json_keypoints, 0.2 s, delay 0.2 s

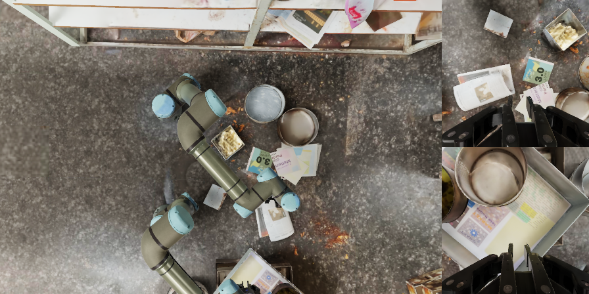R 422 -571 264, 4 3 -100, -100 -1 -4, 23. L 560 -101 296, 0 0 -100, 3 100 0, 28. Camera 243 150 1995, 3 -3 -100, 100 2 3
{"right": {"points": [416.9, -574.1, 383.4, 442.8, -570.4, 264.4, 400.2, -571.0, 262.7]}, "left": {"points": [559.8, -101.3, 415.9, 560.3, -77.4, 295.9, 558.8, -125.1, 295.9]}}

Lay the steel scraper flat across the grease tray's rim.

{"right": {"points": [351.9, -453.6, 359.8, 376.3, -438.4, 241.4, 339.0, -457.0, 238.7]}, "left": {"points": [457.7, -100.6, 324.2, 460.4, -81.5, 203.3, 451.6, -128.7, 205.2]}}
